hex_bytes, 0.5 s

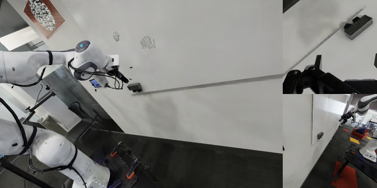R -286 282 795, 0 82 57, -48 -50 72, 84. Camera 829, -26 47 85, 88 48 0

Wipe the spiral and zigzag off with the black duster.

88C82BA7956E740973000
